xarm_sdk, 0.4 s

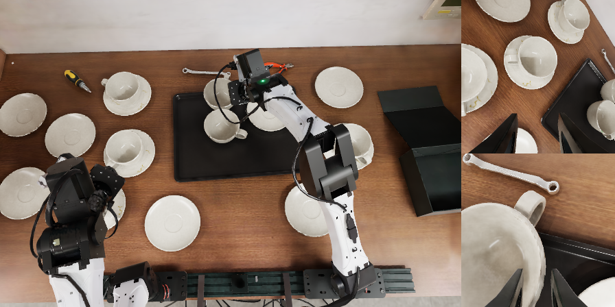R 551 8 68, 47 32 -82, 30 -93 -20, 23. L 237 308 240, 64 16 -75, 66 -61 43, 35. Camera 31 24 920, 35 1 -94, -2 -100 -1
right.set_servo_cartesian([551.3, 7.8, 68.4, -166.6, -32.3, 10.5])
right.set_gripper_position(202)
left.set_servo_cartesian([237.4, 308.0, 239.7, 150.2, -30.0, 63.2])
left.set_gripper_position(313)

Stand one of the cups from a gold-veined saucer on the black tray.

right.set_servo_cartesian([494.6, -74.3, 130.0, -173.8, -27.1, 7.3])
right.set_gripper_position(256)
left.set_servo_cartesian([237.4, 308.0, 239.7, 150.2, -29.9, 63.1])
left.set_gripper_position(321)
